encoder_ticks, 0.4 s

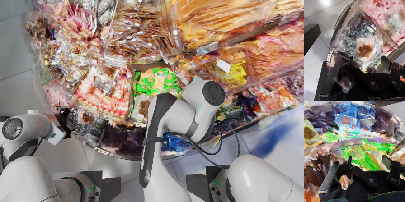R joints -39 -73 92 -163 103 111 -37, 311 -86 956, 15 22 -96, -20 96 19, 81. L joints -67 -63 133 -156 120 152 48, 302 366 814, 25 -23 -94, 97 0 26, 78. Camera 78 9 1852, 28 -1 -96, -4 -100 0
1601,1223,3091,198,3215,3308,1626,81,1284,1332,3561,274,3409,3774,2594,78

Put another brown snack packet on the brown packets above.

1591,1220,3109,206,3223,3330,1628,81,1284,1332,3561,274,3409,3774,2594,78
